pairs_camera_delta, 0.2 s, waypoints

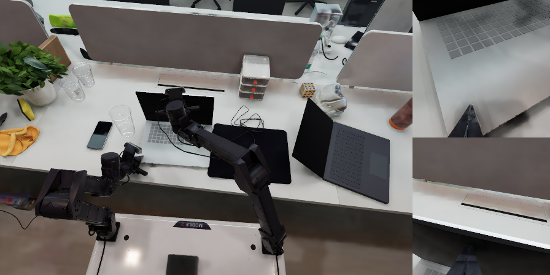R -124 -152 978, -18 -65 74, 98 -14 12, 0. L -284 89 1041, 39 -34 86, 88 41 -24, 0. Camera 947, 3 -56 -83

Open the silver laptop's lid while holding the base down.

R: position x=-6 y=-34 z=+38 rotation rx=+0.8 ry=-4.0 rz=-6.9 | L: position x=-1 y=+10 z=+4 rotation rx=-2.5 ry=-0.2 rz=+0.1
